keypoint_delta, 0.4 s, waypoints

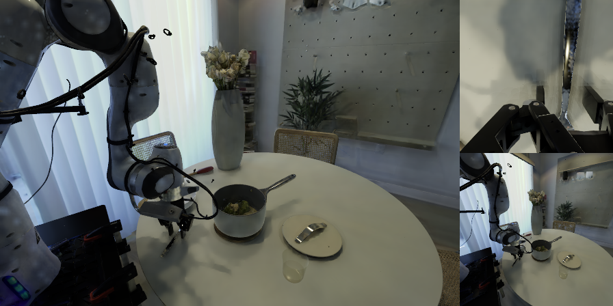R -198 587 619, -1 100 -1, -96 0 28, 41. Camera 603, 0 40 92, 100 1 0

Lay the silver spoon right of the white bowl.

R498500502462501513541501491
